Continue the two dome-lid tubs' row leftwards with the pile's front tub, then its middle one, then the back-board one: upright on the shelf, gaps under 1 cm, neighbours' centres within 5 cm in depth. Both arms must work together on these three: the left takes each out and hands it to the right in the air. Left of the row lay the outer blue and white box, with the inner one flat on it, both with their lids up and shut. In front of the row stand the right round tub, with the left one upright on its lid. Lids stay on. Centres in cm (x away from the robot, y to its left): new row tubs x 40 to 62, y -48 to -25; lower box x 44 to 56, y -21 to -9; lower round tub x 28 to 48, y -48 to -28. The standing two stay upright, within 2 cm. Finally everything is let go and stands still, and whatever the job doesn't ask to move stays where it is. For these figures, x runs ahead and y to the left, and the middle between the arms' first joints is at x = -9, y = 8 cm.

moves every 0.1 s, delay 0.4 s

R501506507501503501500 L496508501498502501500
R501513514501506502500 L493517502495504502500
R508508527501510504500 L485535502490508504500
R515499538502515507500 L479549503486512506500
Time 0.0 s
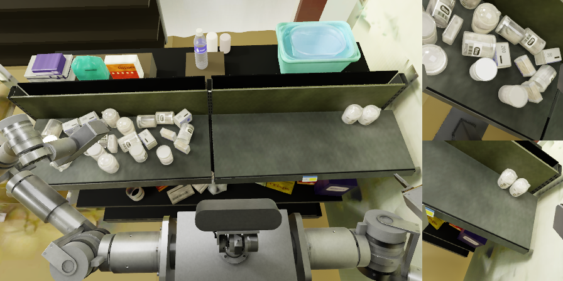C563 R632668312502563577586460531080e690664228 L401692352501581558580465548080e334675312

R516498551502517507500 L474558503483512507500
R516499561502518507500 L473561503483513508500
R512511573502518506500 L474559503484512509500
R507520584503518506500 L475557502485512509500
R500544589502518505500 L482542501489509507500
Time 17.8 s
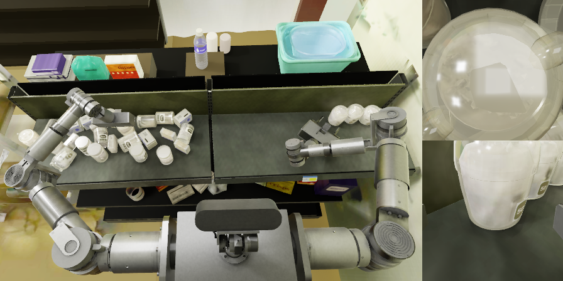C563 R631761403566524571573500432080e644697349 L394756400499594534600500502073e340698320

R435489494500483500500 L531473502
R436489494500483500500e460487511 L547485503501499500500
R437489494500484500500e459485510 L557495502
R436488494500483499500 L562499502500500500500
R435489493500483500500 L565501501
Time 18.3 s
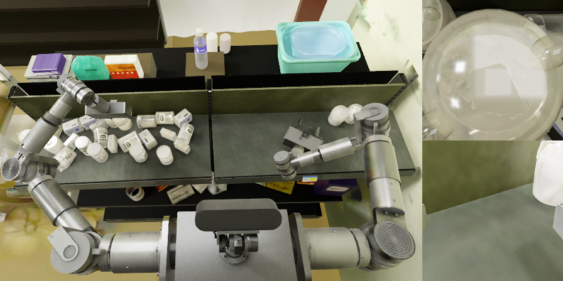C563 R603757399546525585588500452080e632696354 L398738401499594534600500502073e344691324

R437489493501484500500 L565501501500500500500
R436489493501484500500 L565501500
R436489492500483500500e465482501 L565501500500500501500
R437488492500483500500e468480499 L565501500
R437486493501484500500 L566501500500500500500
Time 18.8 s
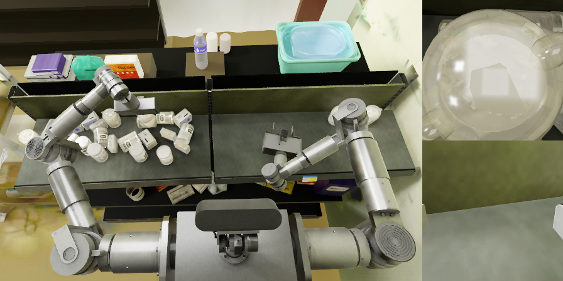C563 R571751395520524595598499480080e613690357 L427736402499594534600499505073e362686339

R437488493500484500500 L566501500
R437488493500484500500 L565501500501500500500
R442488493501485501500 L564501499
R443489493501485501500 L566501499500500501500
R459492495500490500500 L563501499
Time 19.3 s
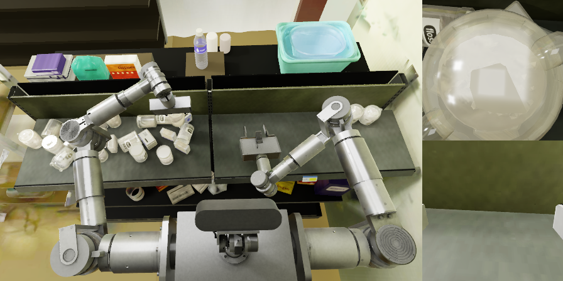C563 R534746391487525596599499513080e597683357 L463737403498594533600499508073e392682351

R474493497500494500500e500506500 L561501498500499500500
R487497499500497500500e506512502 L545501498
L530501498
L514500499
L504499500
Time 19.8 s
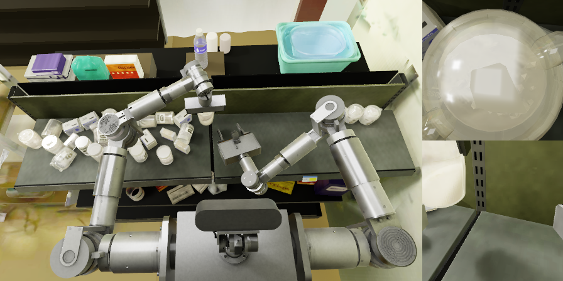C563 R509740387466524591594500535080e591679356 L494737405497594534599499510073e420678353

hold
hold
R499501504
R497503508
R494506518
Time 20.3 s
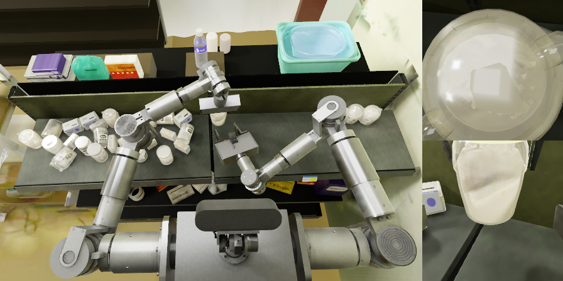C563 R509740387466524591594500535080e592681356 L502738404497594534599499511073e431678352

R491508525e508515502
R492508528e509517502
R493509528
R494507524
R494506520
R496504513e504512500
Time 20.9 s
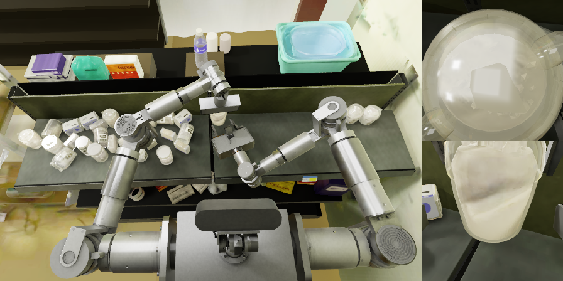C563 R505743397465524591593500536080e593684357 L502738404497594534599499511073e431678352

R498502507e505513500
R500502503500500500495
R500501501500500500495
R500500500500500500489
R500500500500500500489
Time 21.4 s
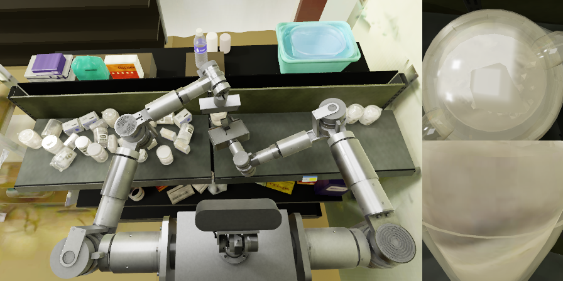C563 R502745405465524591593499536080e595688357 L502738404497594534599499511073e431678352

R500500500500500500489
R500500500500500500489
R500500500500500500495
R500500500500500500495
R500500500500500500495
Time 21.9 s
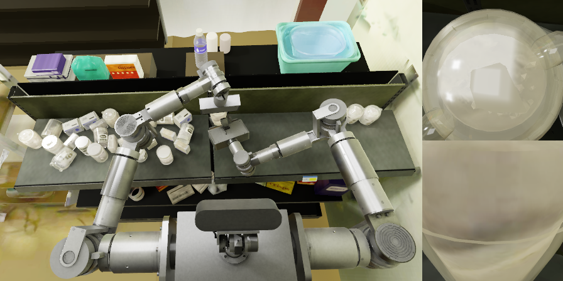C563 R501745406465524591593500536069e595690357 L502738404497594534599499511073e431678352

R500500500500500500505
hold
hold
L500501500500500500514
L500500500500500500507
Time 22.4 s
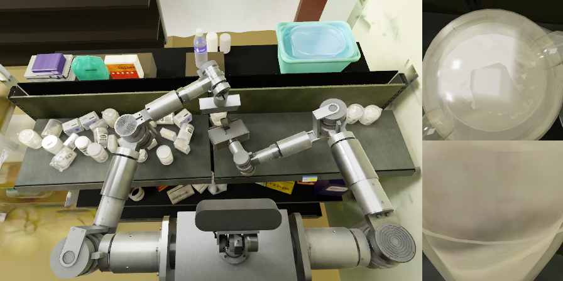C563 R501745406465524591593500536069e595690357 L502738404497594534599499511073e431678352

hold
hold
hold
hold
R500503501 L500495500
R500506500 L499490500
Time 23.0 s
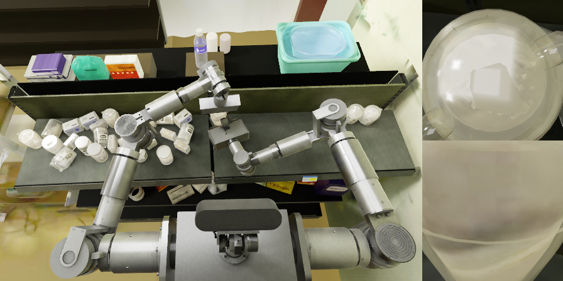C563 R501745406465524591593500536069e595690357 L502738404497594534599499511079e431677352

R501513500 L500479500
R500518500e502521499 L500470500
R510518500500503500500e505523499 L491471502
R521517500499506500500 L482476503
R539512501499510500500 L462488505502499500500e462489505
R555507502500514500500 L447498507e446496507
R564504503500517500500 L434503509502498501500
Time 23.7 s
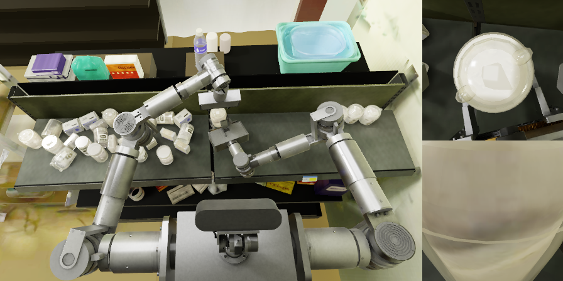C563 R502751406466524591593499535069e596695357 L501729404497594534599500510079e430673351

R565503503500517500500 L434505508502497500500
R566503503500517500500 L434507507
R567503504499518500500 L433508507501498500500
R568503504499518500500 L433507507502498500500
R568502503500518500500 L433507507501498500500
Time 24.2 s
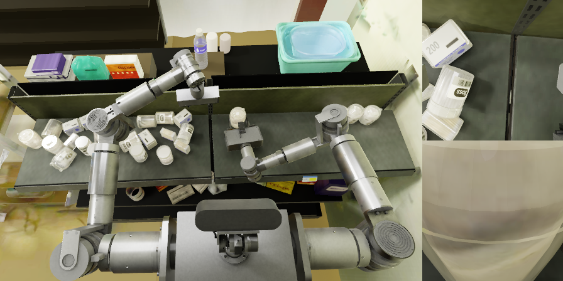C563 R531755408491523597600499509069e604700357 L475725406496593537599500511079e406671352

R568502503500518500500 L432507507501497500500
R567502503500517500500e524494498 L434507507502497500500
R567502503500517500500e524492497 L434508506
R567500505501518500500 L433508506501498500500
R565501504500517500500 L433507506502497500500
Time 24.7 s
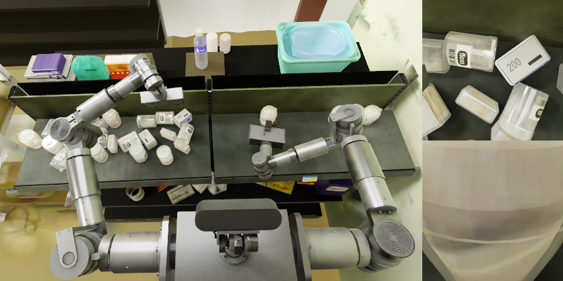C563 R563756410520524595598499479069e615702356 L445728409495592539599500514079e379676347

R563501503500516500500 L433507505502497500500
R561501502500516500500 L434508505
R560502502500516500500 L432508505501497499500
R551504503500513500500e518495495 L435507505502497499500
R543507503500510500500e514496496 L438507504501497500500
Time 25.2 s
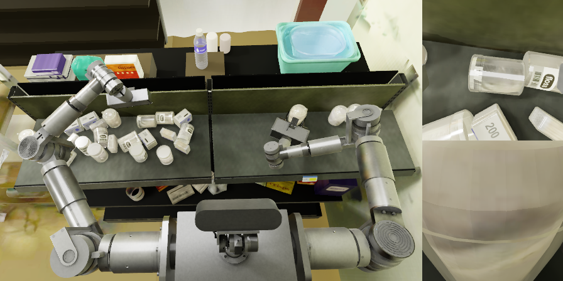C563 R597757412548524584587499450069e629700354 L412732412493590542599500516079e356682335

R527509504501506499500 L454506502
R516513503 L469504502
R507514501 L486502501
R504511500 L497501500
R502507500
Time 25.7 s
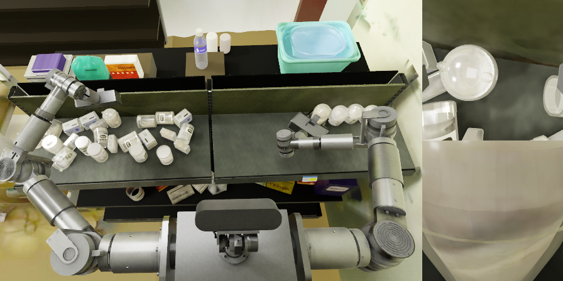C563 R625760414568523570572500430069e639700351 L378735414492589544598500519079e340688320

R501504500
R500502500
hold
hold
hold
